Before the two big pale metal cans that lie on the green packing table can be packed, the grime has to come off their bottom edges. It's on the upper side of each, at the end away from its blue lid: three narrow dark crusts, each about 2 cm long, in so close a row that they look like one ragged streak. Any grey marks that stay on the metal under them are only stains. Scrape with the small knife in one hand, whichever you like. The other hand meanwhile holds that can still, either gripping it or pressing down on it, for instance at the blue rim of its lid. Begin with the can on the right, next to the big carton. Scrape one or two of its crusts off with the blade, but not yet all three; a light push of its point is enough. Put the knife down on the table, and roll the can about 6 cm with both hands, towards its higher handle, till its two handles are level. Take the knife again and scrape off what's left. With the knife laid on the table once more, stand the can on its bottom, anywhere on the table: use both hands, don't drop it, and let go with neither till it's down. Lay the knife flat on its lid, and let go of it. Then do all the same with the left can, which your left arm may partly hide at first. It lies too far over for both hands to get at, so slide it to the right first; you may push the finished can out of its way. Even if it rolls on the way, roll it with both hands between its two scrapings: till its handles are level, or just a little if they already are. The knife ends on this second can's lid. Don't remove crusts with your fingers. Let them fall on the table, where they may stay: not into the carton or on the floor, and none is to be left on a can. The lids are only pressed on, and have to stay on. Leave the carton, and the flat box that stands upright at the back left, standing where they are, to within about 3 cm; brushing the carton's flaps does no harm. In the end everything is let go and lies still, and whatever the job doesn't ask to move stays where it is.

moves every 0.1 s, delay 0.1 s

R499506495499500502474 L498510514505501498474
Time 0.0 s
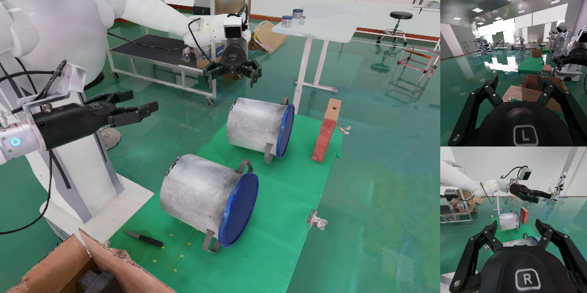C539 R459574394567510574574493433096e348574342 L506566393489505401401508512096e476571524

R497511490497501504474 L495521527510503497474
R496516486495501505481 L494531540514504495482
R495519484495501505495 L492536547516505495500
R494522482495501506500e496482492 L492539552518505494500
R493524480494501508500e496478491 L492539552519505494500
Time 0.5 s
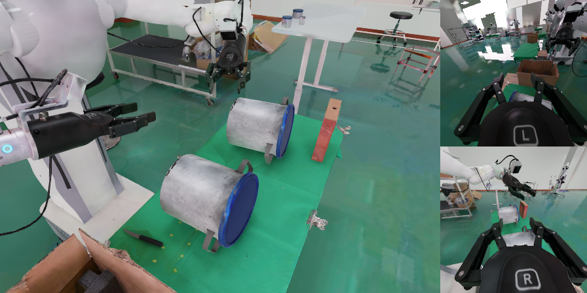C539 R457581388567519572574495433071e349570341 L503579411483527405403511521071e477562531

R494524476493502508500 L492540553519505494500
R493524477493502508500 L492540553518505494500
R492525477493502508500 L492540554518505494500e496474517
R493525477493502508500 L492539554519505494500e495474517
R493525478494501508500e503483494 L492537553518505494500
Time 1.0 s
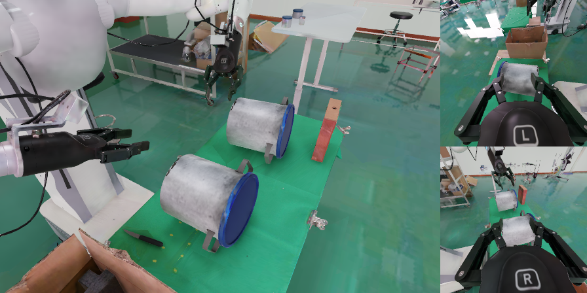C539 R454594377565537567572497431070e349563337 L498600438479559422407513534071e476550538

R493524479494501508500e504482494 L491539553518505494500
R494520479494502507500 L491540554519505494500
R495518482495501506500 L492539554519505494500
R495516486496501505500 L493535550517505494500
R497514489496500504500e502490497 L493532546515505495500
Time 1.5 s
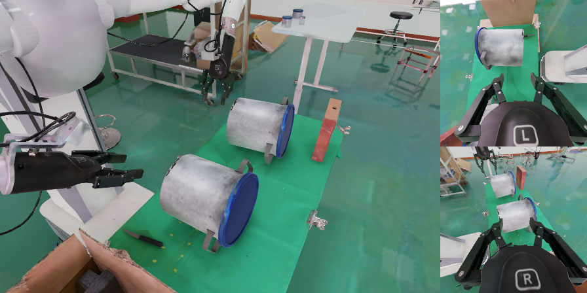C539 R450605367561551561571500430070e351557335 L493620465481583448412509547071e473543544

R497511491497500503500e501489497 L495524534511503496500
R499507490498501502500 L496518525509502497500e494491507
R499503494 L499509513505501498500e497491504
L501502503
hold
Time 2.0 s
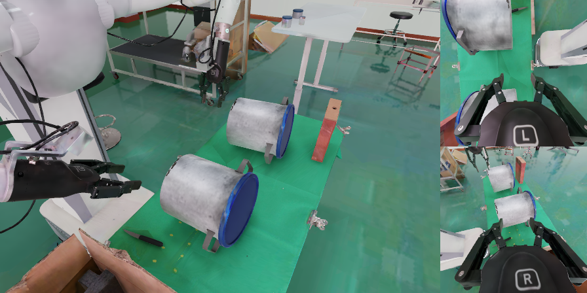C539 R449609363559556559571500429070e353554335 L491630479484591463415506552071e471540547

hold
hold
R498512503496493499474 L504500492501500499482
R496524506491486498474 L508500484502499498482
R496535511489480498482 L512501475502500497487
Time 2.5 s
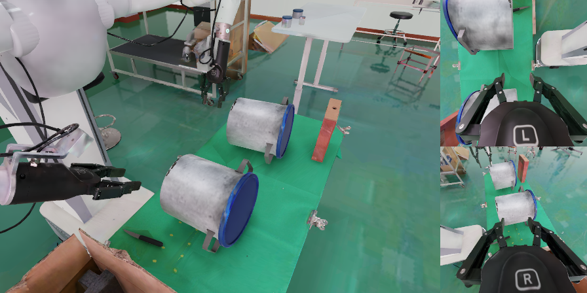C539 R448613363555558560576495435056e357553335 L492630477485592463414506551061e472540546

R495540511487476497500 L515501473503500497500
R495542512486474497500 L517501468504500496500e520490472
R496542512485473497500 L518501465504500495500e520486469
R495544512485474497500 L519500463504500495500
R494545512485473497500 L520501463504500494500
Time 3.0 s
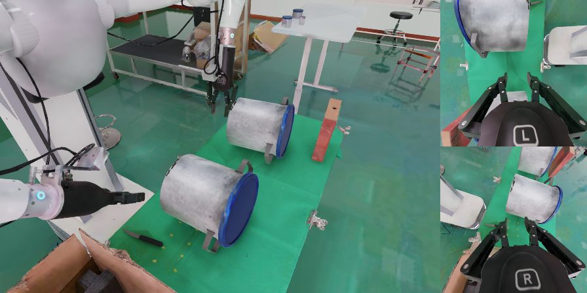C539 R445635368531572562595477479045e377551336 L501630461491595469414508550053e481537533

R494547511484473497500 L520501463504500494500
R495547512484474497500e515506507 L519501464505501495500e514485457
R494547510484473496500 L519503463505500495500e512484455
R492547509484473496500 L519504463504499495500
R493546510485473496500 L518509465504500495500
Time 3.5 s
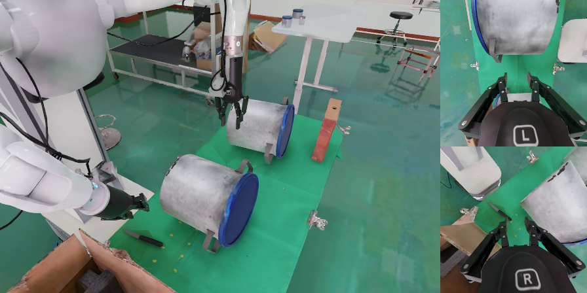C539 R442659372508587548590472534045e388554340 L511632443500597477414512549053e488532511

R494547509485473496500 L518512466505500495500
R494547510484473496500 L515515469505500495500
R494546511484473496500 L514517471504500495500
R495542510486475496500 L512515477503500496500
R495538510488477496500 L509513480503499497500e496499469
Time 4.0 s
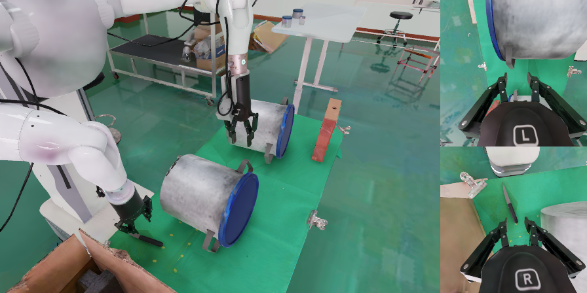C539 R438682376497598522560484579045e394560345 L520638427509598484414516549053e490533490

R496529508491482497500 L507510485502499498500e496498475
R497521507493487498500 L505506487501500499500
R500511504496494499500 L503503494
R500504505 L499502498
R501501501
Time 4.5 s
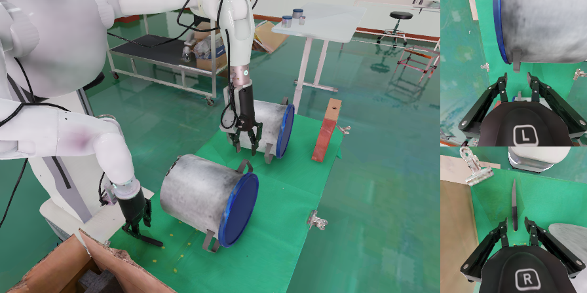C539 R437693379497600508539493592045e399565350 L523642421512598487414517549053e488533479

hold
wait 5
R498509501500497500500 L501510497
R495519501500494500500 L503521495
R494521502500495500500 L503523496
R497518502 L503518497
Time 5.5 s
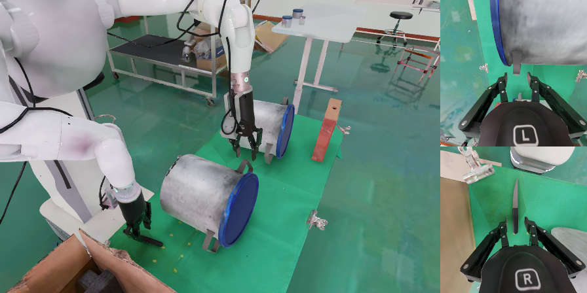C539 R436698379497600508534493594045e398568351 L523647420512598487414517549053e488536478

R499515502 L502515497
R499513502 L502514498
R500509502501499500488 L501508499500501499460
R500505502501499500488 L501502500500501499460
R501501502500501500460 L501499500500500500460
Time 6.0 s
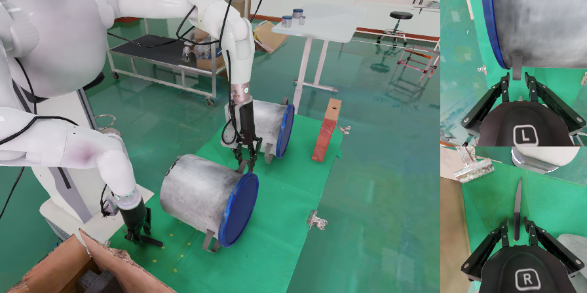C539 R435705379497600508533493594038e398572353 L524654419512598487415517549031e487541476

R501500503500500500465 L502499501500500500479
R500500502500499500479 L501500501500500500481
R500500501500500500484 L501500501500500500481
R500500500500500500484 L501499501500500500481
R500500500500500500484
R500485500
R500471500501499500490
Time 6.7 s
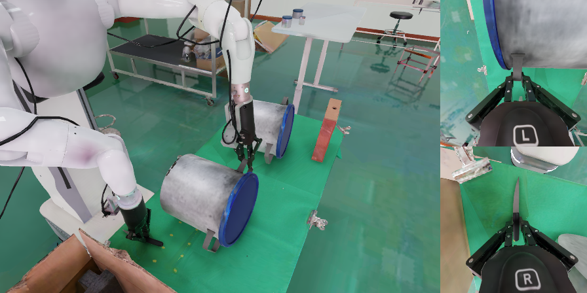C539 R435704380497600508533493594017e397571352 L524654419512598487415517549020e487541476

R504455499505493496490
R505446501509489492490e468474470
R506440500512487491490e462474471
R505438500514486491490
R510438506514487489490
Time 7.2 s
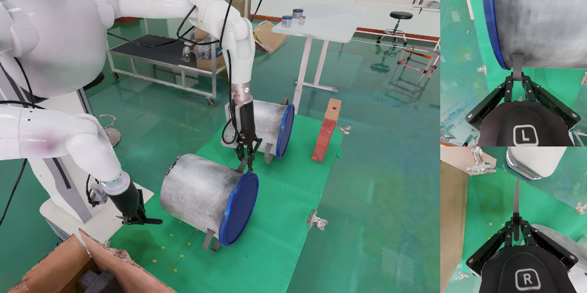C539 R437679383504597524510476596017e388560342 L524654419512598487415517549020e487541476

R513439509513487487490
R519443517511486485490
R524447523510486485490
R529454532509485484490
R534460536509486484490
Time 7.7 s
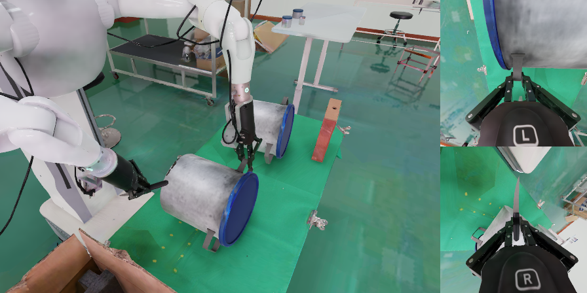C539 R448648395519585549470458586017e379553337 L524654419512598487415517549020e487541476

R537467542508487484490
R537471545507488484490
R534474543506489484490
R532476538505490486490e516516510
R524482529504492490490e515514509
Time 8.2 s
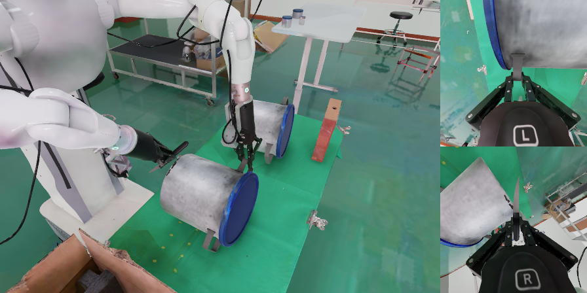C539 R464634413528573562443461572017e383556339 L524654419512598487415517549020e487541476

R517488522503494493490
R507494512502498497490
R502497505
hold
R501499499
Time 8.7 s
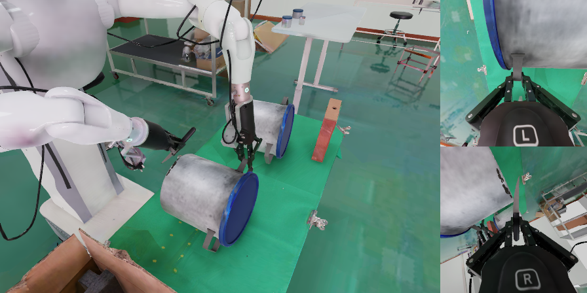C539 R469630421530569566435464567017e388560342 L524654419512598487415517549020e487541476

R502498499
R502498499
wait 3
R511497500
R522494500
R525495503
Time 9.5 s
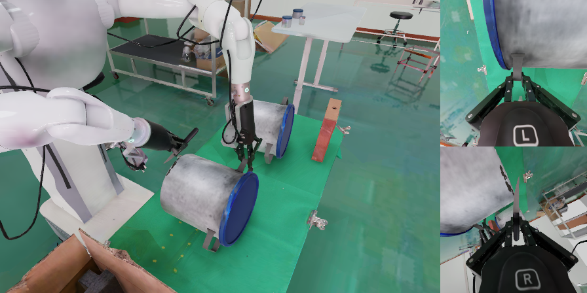C539 R473629420531569566436464568017e390559343 L524654419512598487415517549020e487541476

R524497504
R519503502
R514506500
R505509502
R500509506
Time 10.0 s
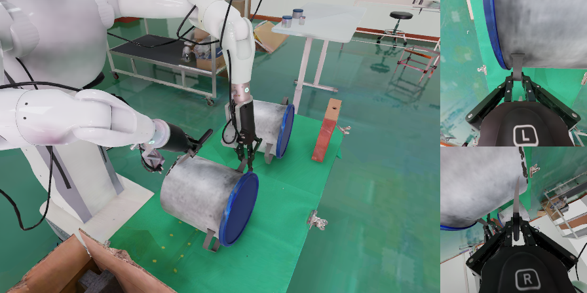C539 R483630419531569566435464567017e400559348 L524654419512598487415517549020e487541476

R495508506
R492506506
R491505505
R491505504
R490505504
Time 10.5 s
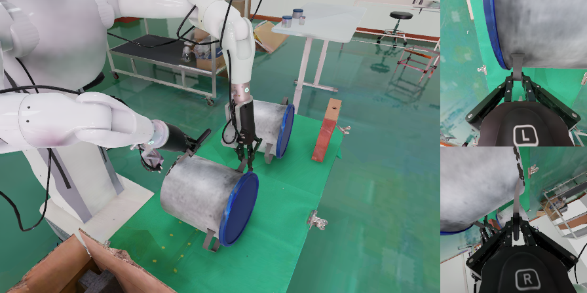C539 R481632422531568567435464567017e398561347 L524654419512598487415517549020e487541476

R489504504
R490504504
R492503503
R495496499
R500488495
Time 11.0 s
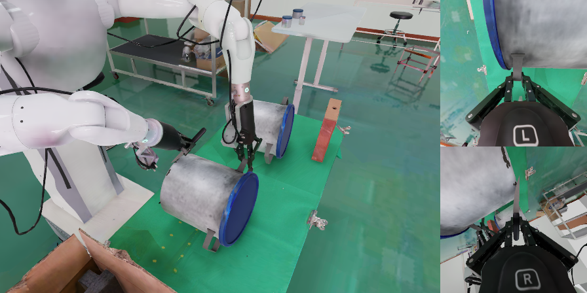C539 R477633424530568566435464567017e395561346 L524654419512598487415517549020e487541476

R514486500
R525489506
R522500510
R515509508
R505512505
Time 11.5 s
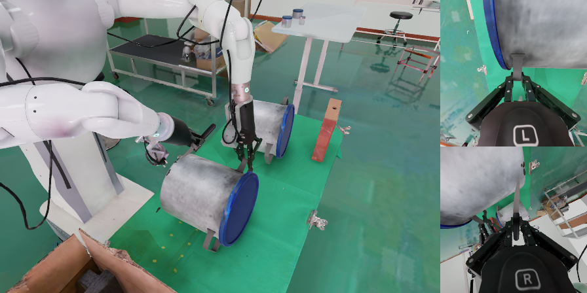C539 R486629424531568566435464567017e401558349 L524654419512598487415517549020e487541476

R498510505
R494507504
R492505505
R490505504
R490505504
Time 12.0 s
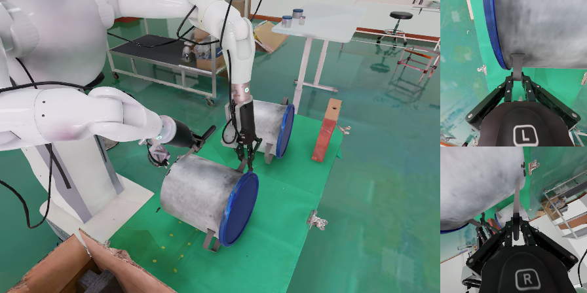C539 R485632427531568567435464567017e402560350 L524654419512598487415517549020e487541476

R490505504
R490504503
R490504504
R492503503
R492496501499502503490
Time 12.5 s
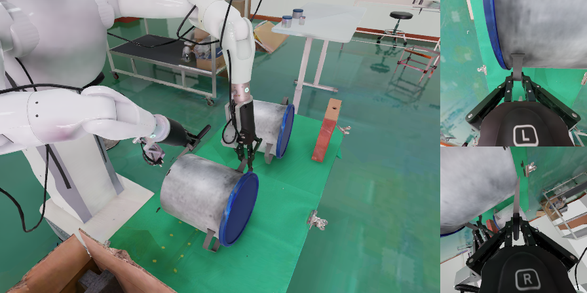C539 R481633429530568567435464567017e399561348 L524654419512598487415517549020e487541476

R492490498499505505490
R497490491498511509490
R499497484497517515490
R500497483497518515490
R500497486497517514490
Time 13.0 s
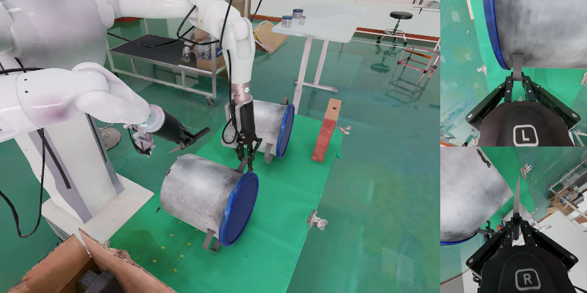C539 R478630425530575559459454579017e398554346 L524654419512598487415517549020e487541476

R499498489497512511490
R499498493497508508490
R499500496498504505490
hold
R498502500
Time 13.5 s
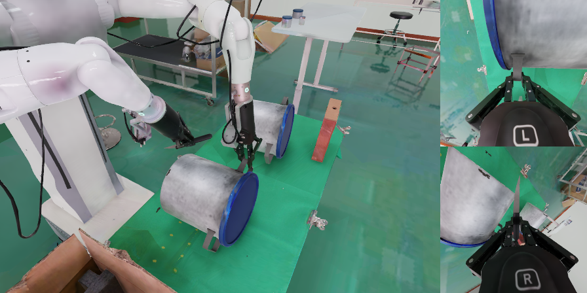C539 R478629421528581551482452586017e402546346 L524654419512598487415517549020e487541476

R498501501
hold
hold
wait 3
R492507488500505504490
R483513476499509507490
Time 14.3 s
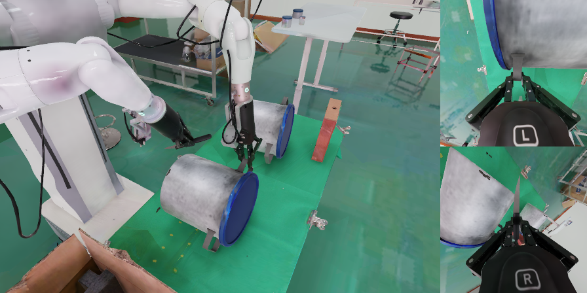C539 R477629420527582551483452586017e401546346 L524654419512598487415517549020e487541476

R475519461498514511490
R471522453497517513490
R469526450497518514490
R468529452497519514490
R471536455496520514490
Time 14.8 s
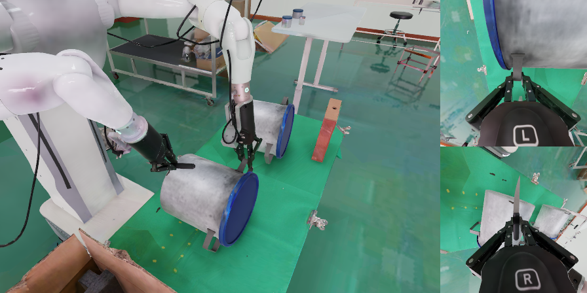C539 R464640401521589541518455588017e394545342 L524654419512598487415517549020e487541476

R472543459495520513490
R476549466495521512490
R481553472494522511490
R484557478493521510490e504528507
R487559483493519508490e508532511
